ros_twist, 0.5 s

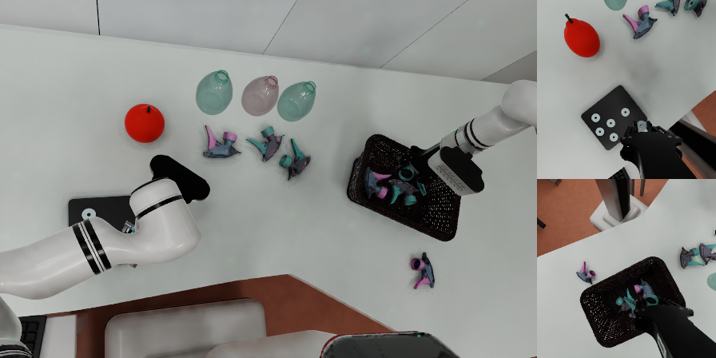R 359 -405 155, -6 -3 -100, 76 65 -6, 31. L 240 163 72, 0 0 -100, -57 -82 0, 25. Camera 158 207 861, 24 -35 -91, -10 -94 34

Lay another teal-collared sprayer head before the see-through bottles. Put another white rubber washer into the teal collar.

right_twist: {linear: {x: -0.011, y: 0.168, z: 0.032}, angular: {x: 0.26, y: -0.26, z: -0.82}}
right_gripper: {position: 0.000}
left_twist: {linear: {x: 0.024, y: -0.050, z: 0.071}, angular: {x: 0.00, y: 0.00, z: -0.12}}
left_gripper: {position: 0.021}
